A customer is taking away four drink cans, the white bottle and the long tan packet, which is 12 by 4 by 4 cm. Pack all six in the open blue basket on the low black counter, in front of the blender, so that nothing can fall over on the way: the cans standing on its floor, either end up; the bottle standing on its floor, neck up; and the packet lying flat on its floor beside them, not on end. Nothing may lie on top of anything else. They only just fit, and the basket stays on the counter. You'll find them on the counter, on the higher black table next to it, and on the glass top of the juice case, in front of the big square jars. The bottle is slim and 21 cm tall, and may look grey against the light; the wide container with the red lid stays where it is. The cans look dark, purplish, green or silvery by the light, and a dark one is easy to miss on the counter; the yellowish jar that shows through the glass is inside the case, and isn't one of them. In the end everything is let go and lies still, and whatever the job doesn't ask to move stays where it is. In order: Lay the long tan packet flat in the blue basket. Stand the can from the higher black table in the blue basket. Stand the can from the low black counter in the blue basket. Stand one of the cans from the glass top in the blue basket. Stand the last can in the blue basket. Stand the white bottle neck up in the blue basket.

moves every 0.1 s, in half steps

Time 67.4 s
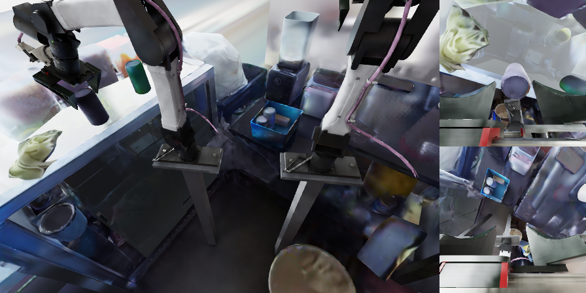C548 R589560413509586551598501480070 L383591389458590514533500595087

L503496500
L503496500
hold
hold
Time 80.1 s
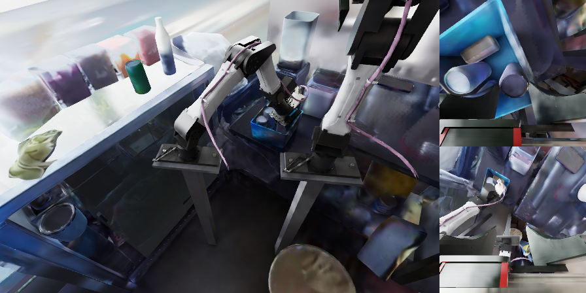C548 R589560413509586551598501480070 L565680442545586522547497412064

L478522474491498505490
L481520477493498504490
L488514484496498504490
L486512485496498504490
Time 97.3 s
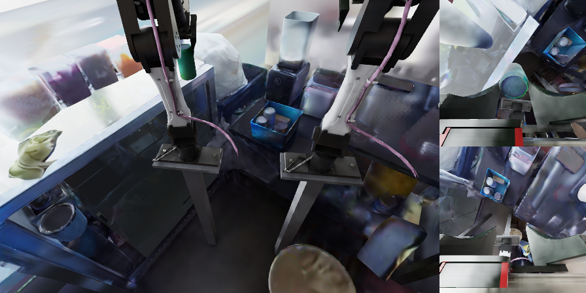C548 R589560413509586551598501480070 L462582441502591542600500496063

L584492514510522496490
L586498515509522495490
L584502517507522496490
L582510519506522495490
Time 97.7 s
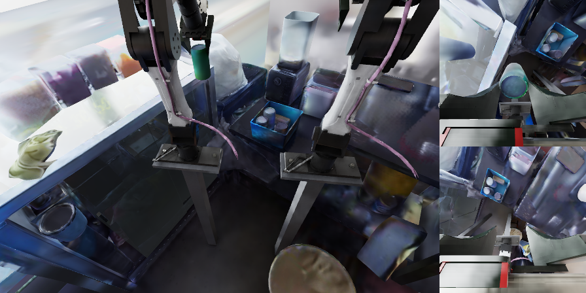C548 R589560413509586551598501480070 L476584443509590543598498482063

L583514521504522496490
L584518519503520494490
L584516519503520494490
L583516518503520494490
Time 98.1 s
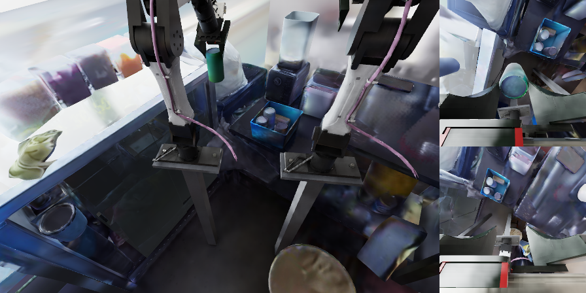C548 R589560413509586551598501480070 L489590445516590540595497469063

L584518517503520494490
L584518517504520496490
L586520515503520494490
L583520515503520494490
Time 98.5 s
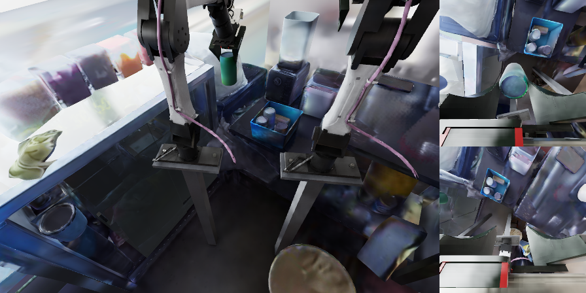C548 R589560413509586551598501480070 L502596447521590537590497457063

L583522515504520493490
L584520517506520495490
L586522515506520495490
L584524514504520496490
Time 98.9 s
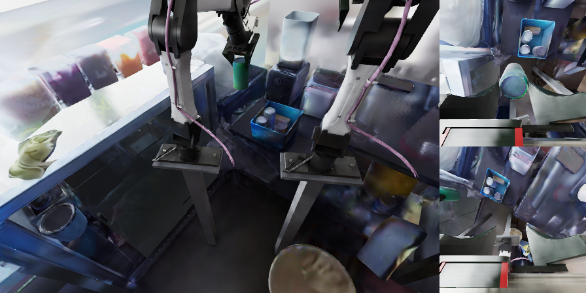C548 R589560413509586551598501480070 L514603449525590535585496448063

L584522517506520495490
L584518517507520493490
L587512519509522492490
L589510521510524490490
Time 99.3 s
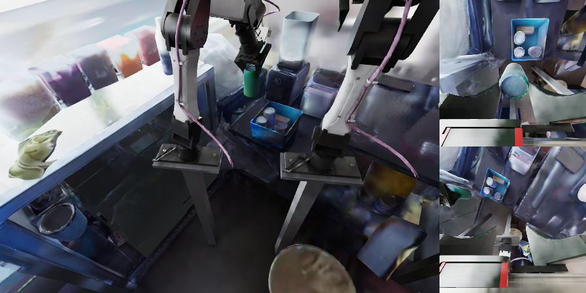C548 R589560413509586551598501480070 L525613449528591530580495440063

L591510524512524492490
L594504530514524489490
L595502531514524489490
L595502531513524488490
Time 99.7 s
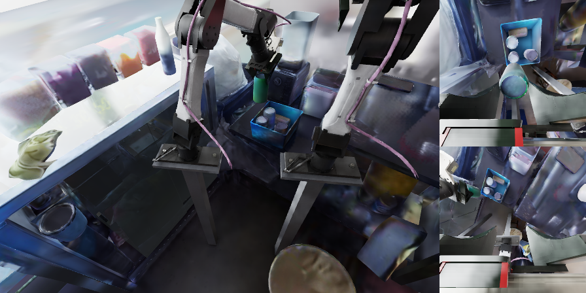C548 R589560413509586551598501480070 L536622450531591527573495432063

L595504528513526488490
L595506528513526488490
L595506525513526488490
L594504527515526486490
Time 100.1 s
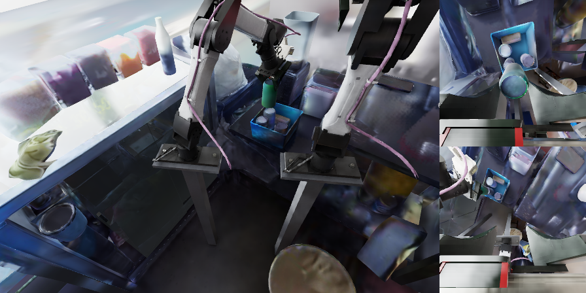C548 R589560413509586551598501480070 L547631451535591524565495424063

L587500525515526486490
L576490525513522488490
L567484525513520488490
L563476526513518488490
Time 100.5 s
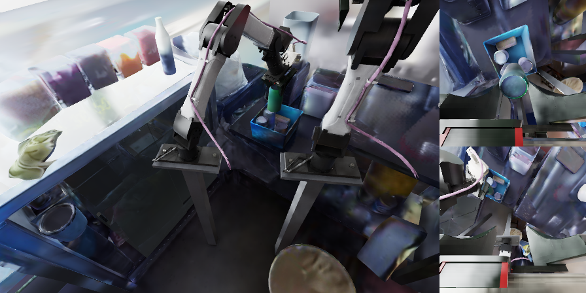C548 R589560413509586551598501480070 L554637452537590521557495418063

L562472524512516486490
L557470523512514486490
L555470520512512486490
L549466520512510486490
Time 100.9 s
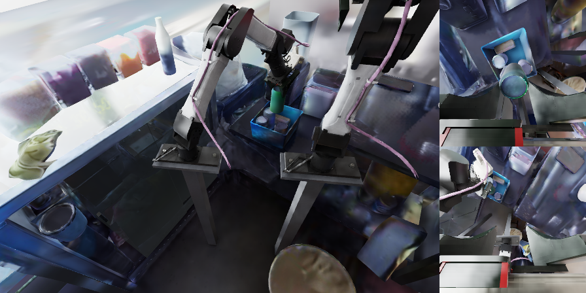C548 R589560413509586551598501480070 L557640452539590520554495416063

L549466520512510486490
L550466521512510486490
L553468521512512486490
L549464520510510488490
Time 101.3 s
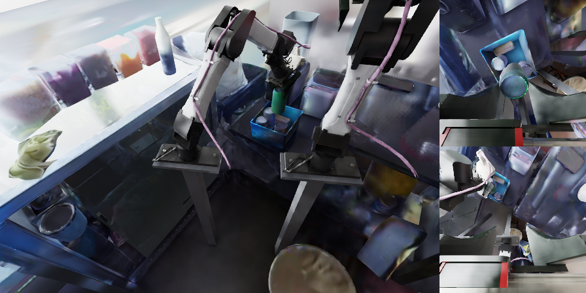C548 R589560413509586551598501480070 L558641453540590519552496415063

L545462518510508488490
L542456518510508488490
L539456518510506488490
L539456518510506488490
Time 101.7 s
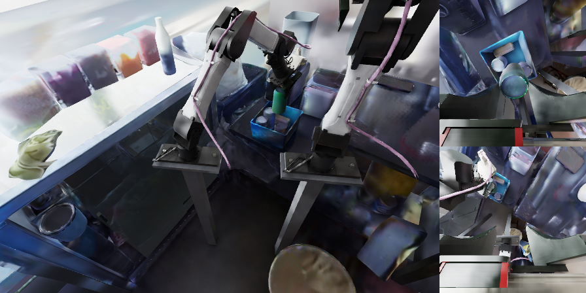C548 R589560413509586551598501480070 L560641453540589520551496414063

L535458517510506488490
L531464512509506489490
L521476508504504493490
L511482506
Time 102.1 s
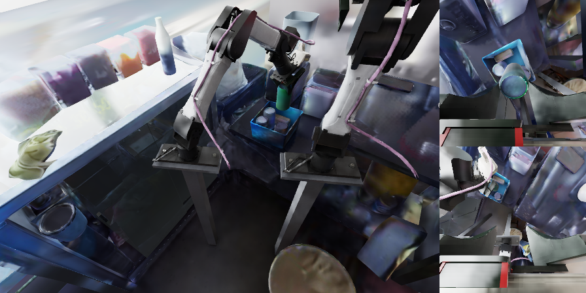C548 R589560413509586551598501480070 L564637455545587521549496413063

L505488506
hold
L496502498
L496502498
L496502498
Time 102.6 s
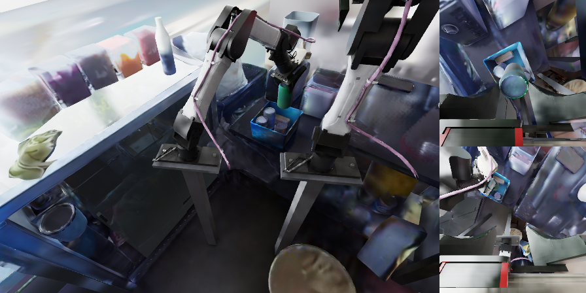C548 R589560413509586551598501480070 L564636455546586522548497412063

L497502500
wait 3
L500518500
L500534500497500503490
L503560500494502503490
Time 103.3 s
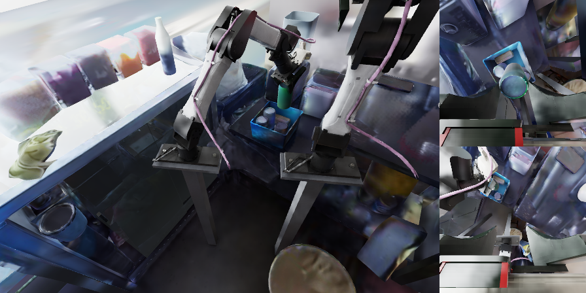C548 R589560413509586551598501480070 L564638455545587521548496412063

L503582500493502504490
L506590500494502503490
L507586502
L506580503497502503490
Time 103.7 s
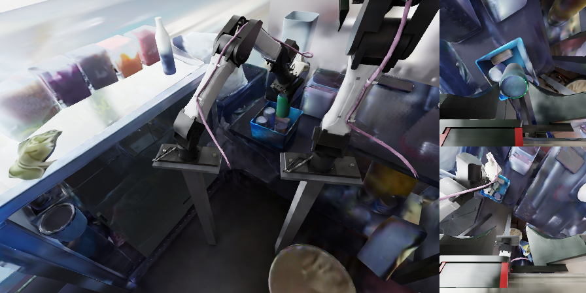C548 R589560413509586551598501480070 L565651455544588519548495412063

L501582499
L501586499
L503584500
L504580499
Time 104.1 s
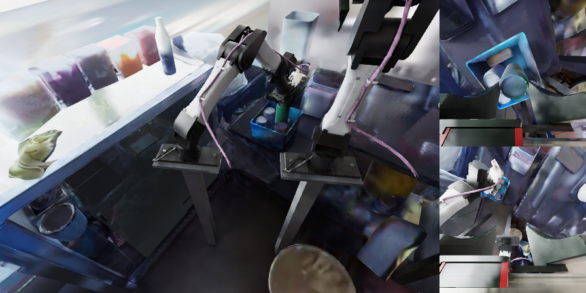C548 R589560413509586551598501480070 L566664456543588518548494412063

L503578497
L502556496
L514544498
L530532502502500496490
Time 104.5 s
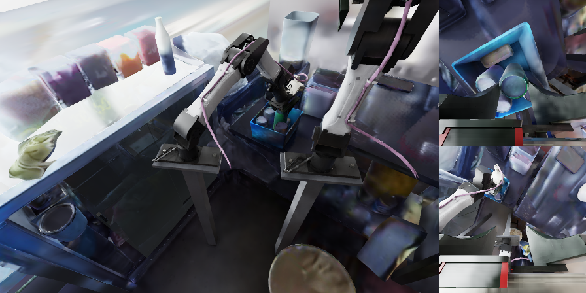C548 R589560413509586551598501480070 L566674455542589516547494412063

L532522505503500494490
L531520498
L527522494
L526520492
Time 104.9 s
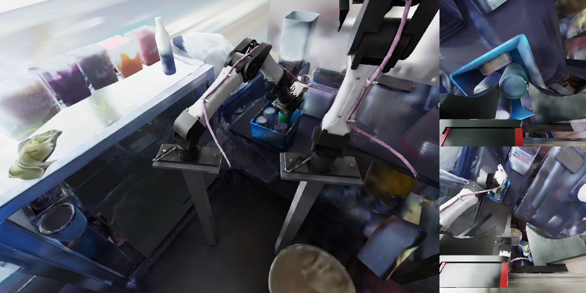C548 R589560413509586551598501480070 L571676456544588517546495411063

L517518492
L513516493
L511514497
L513516499
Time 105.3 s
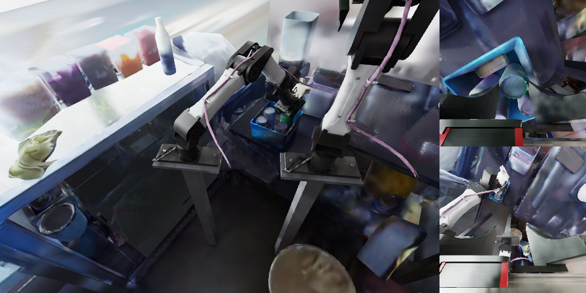C548 R589560413509586551598501480070 L573678455544588516545494411063

L510512499
L510512499
L508514503
L506514503
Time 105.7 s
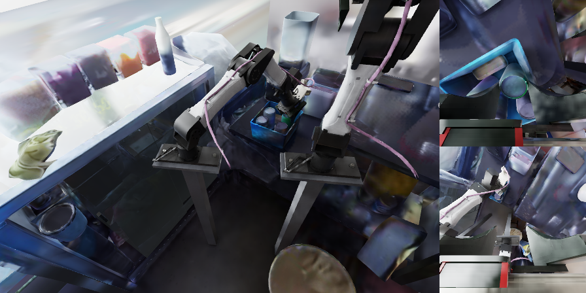C548 R589560413509586551598501480070 L574680454544588516545493411063

L503510503
L501504504
L501504504
L501504504
L501504504
L501504504
